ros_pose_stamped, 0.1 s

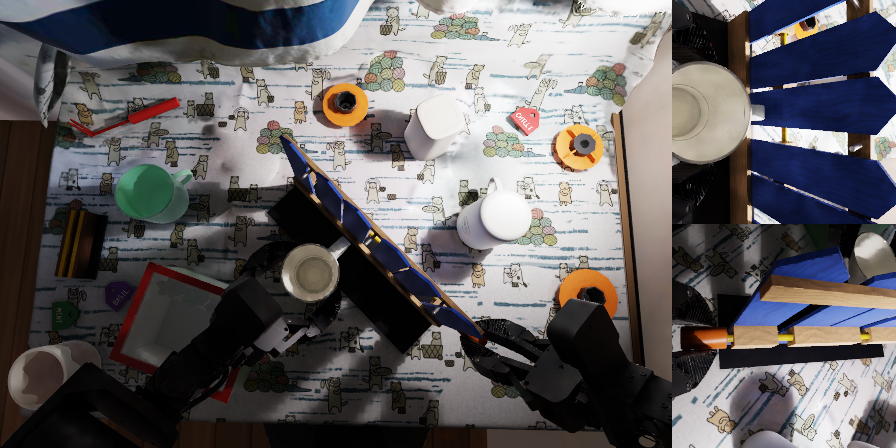R 90 -162 113, 23 47 -85, 69 -70 -20, 20. L 176 64 109, 52 -53 -67, -71 -70 0, 80. Camera 157 24 691, 15 2 -99, 2 -100 -1
right_pose: {position: {x: 0.0904, y: -0.1619, z: 0.1133}, orientation: {x: -0.900, y: -0.340, z: -0.199, w: 0.184}}
right_gripper: {position: 0.0199}
left_pose: {position: {x: 0.1764, y: 0.0636, z: 0.1093}, orientation: {x: 0.842, y: -0.353, z: 0.375, w: 0.160}}
left_gripper: {position: 0.0805}

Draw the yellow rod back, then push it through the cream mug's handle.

right_pose: {position: {x: 0.0976, y: -0.1554, z: 0.1132}, orientation: {x: -0.899, y: -0.336, z: -0.196, w: 0.199}}
right_gripper: {position: 0.0000}
left_pose: {position: {x: 0.1763, y: 0.0634, z: 0.1091}, orientation: {x: 0.842, y: -0.353, z: 0.375, w: 0.159}}
left_gripper: {position: 0.0396}
